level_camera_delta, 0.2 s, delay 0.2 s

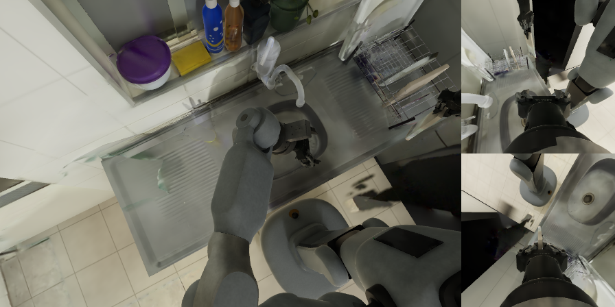R 623 718 264, 24 97 4, -81 18 55, 14. L 277 764 172, 72 69 4, 5 0 -100, 85. Camera 1076, 1 98 20, 100 -1 0

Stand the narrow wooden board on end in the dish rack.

R557498526501519493486 L500500500500500500501
